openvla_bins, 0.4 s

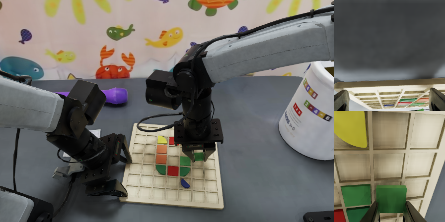R 75 107 591, 10 76 64, 99 -6 -8, 24. L -95 145 556, 48 61 63, 2 -73 68, 80. Camera 521, 6 -71 -70

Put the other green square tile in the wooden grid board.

128 128 129 128 128 128 50 128 128 128 128 128 128 209
